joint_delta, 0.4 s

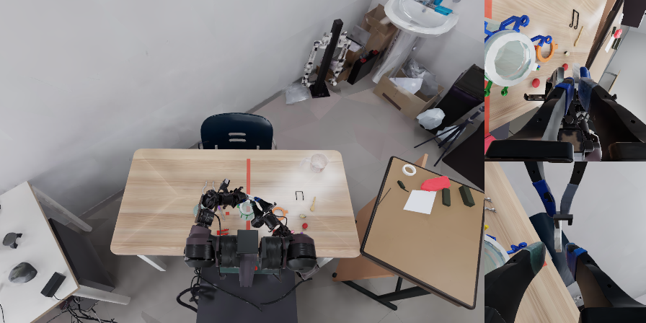R joints 0 16 -29 66 -35 -27 47, 304 -23 159, 76 64 14, 26 -49 83, 20. L joints -17 -14 12 91 -77 27 65, 304 8 180, 28 -79 -55, 25 -49 84, 5. Camera -195 22 1337, 51 1 -86, 2 -100 0

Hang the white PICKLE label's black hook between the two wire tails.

R503501500504496505493480 L501501498501502500503495
